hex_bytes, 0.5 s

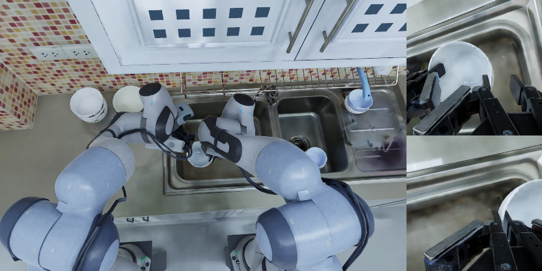R 34 1084 312, -27 92 -30, -96 -22 19, 8. L -77 1041 341, 23 95 -23, -94 28 19, 32. Camera 1210, 0 93 35, 100 0 0

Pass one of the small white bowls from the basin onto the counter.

80380E804800800800FEF79D7C78C07987A5933A37
